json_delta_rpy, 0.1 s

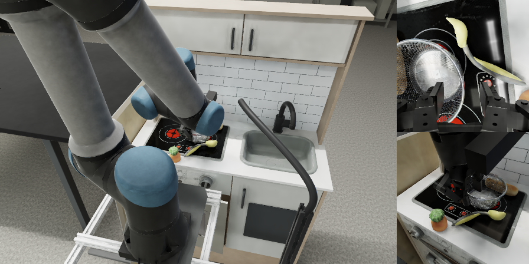R 354 -3 68, 24 -5 -97, -95 17 -25, 38. Camera -345 -182 632, 77 17 -62, 22 -98 0

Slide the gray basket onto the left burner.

{"arm": {"position": {"x": 0.0, "y": -0.4, "z": -0.3}, "rotation": {"roll": -0.1, "pitch": -0.1, "yaw": 0.1}, "grip": 0.00}}
